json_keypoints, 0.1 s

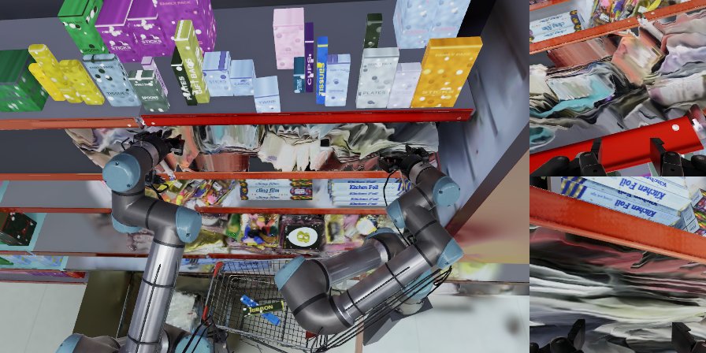R 374 -445 421, 85 -1 -53, 2 100 0, 88. L 515 235 662, 73 -29 -62, 49 85 18, 54. Camera -240 79 1556, 51 -6 -86, -29 -95 -10
{"right": {"points": [272.1, -443.5, 484.7, 372.7, -499.0, 420.7, 374.4, -391.4, 420.6]}, "left": {"points": [426.9, 269.8, 736.3, 532.6, 266.3, 668.7, 496.6, 203.5, 655.7]}}

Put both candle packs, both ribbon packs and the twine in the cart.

{"left": {"points": [447.9, 268.4, 795.8, 560.0, 270.7, 739.2, 530.6, 203.8, 726.7]}}
